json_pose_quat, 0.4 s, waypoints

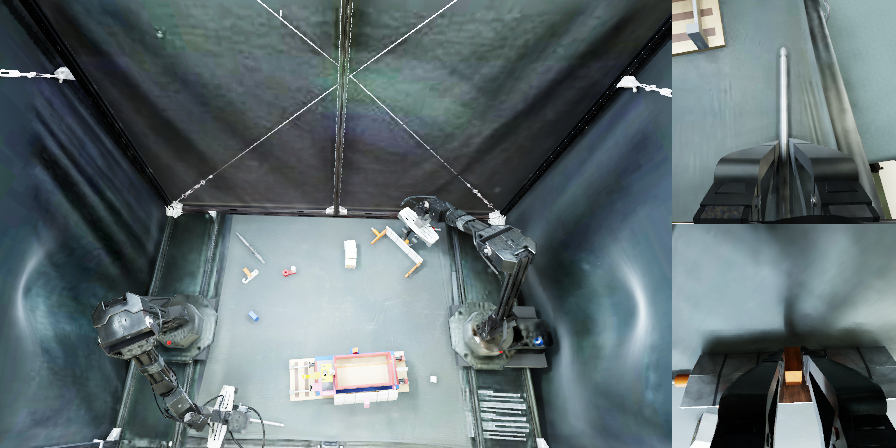R 317 -254 24, -15 17 -97, -76 -66 0, 12. L -249 243 13, -8 -56 -83, -99 13 1, 7. Camera -229 15 1235, 45 -1 -89, 2 -100 2
{"right": {"position": [0.317, -0.254, 0.024], "rotation": [0.046, -0.904, 0.412, 0.103], "gripper": 0.012}, "left": {"position": [-0.249, 0.243, 0.013], "rotation": [0.225, 0.630, -0.719, 0.190], "gripper": 0.007}}

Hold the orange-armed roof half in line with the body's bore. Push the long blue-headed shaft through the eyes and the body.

{"right": {"position": [0.307, -0.243, 0.061], "rotation": [0.046, -0.910, 0.399, 0.106], "gripper": 0.000}, "left": {"position": [-0.244, 0.243, 0.043], "rotation": [0.223, 0.631, -0.719, 0.190], "gripper": 0.000}}
